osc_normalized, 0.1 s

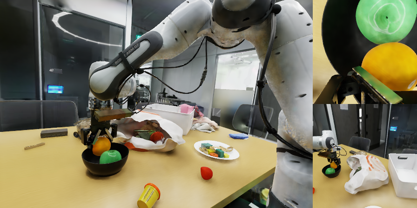R 596 194 60, -1 0 -100, 3 100 0, 71. Camera 94 477 339, 62 -77 -13, -77 -63 8

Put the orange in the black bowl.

[0.002, 0.002, 0.000, 0.001, 0.005, 0.001, -0.99]
